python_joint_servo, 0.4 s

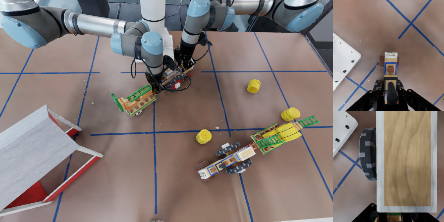R joints 23 -43 87 -91 106 -54, 376 2 60, -1 0 -100, 79 61 0, 31. L joints -15 -110 -118 -93 -96 -210, 266 147 103, 9 -9 -99, 77 63 1, 32. Camera 803 5 700, -42 7 -90, 6 100 5
right.servo_j([0.403, -0.746, 1.513, -1.590, 1.851, -0.944])
right.gripper.move(0.031)
left.servo_j([-0.267, -1.913, -2.064, -1.630, -1.676, -3.666])
left.gripper.move(0.032)

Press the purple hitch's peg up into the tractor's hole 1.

right.gripper.move(0.022)
left.servo_j([-0.266, -1.913, -2.056, -1.637, -1.675, -3.666])
left.gripper.move(0.022)
